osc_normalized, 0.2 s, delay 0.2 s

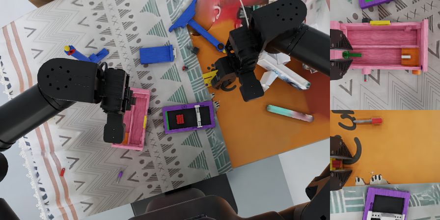R 292 -284 20, -25 1 -97, 1 100 0, 21. L 336 55 87, 2 1 -100, 42 91 1, 16. Camera 271 -55 808, -1 -1 -100, -31 -95 1

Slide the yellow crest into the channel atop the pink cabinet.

[0.009, -0.001, 0.043, -0.002, 0.003, 0.006, 0.52, 0.000, 0.000, 0.000, 0.000, 0.000, 0.000, 0.69]
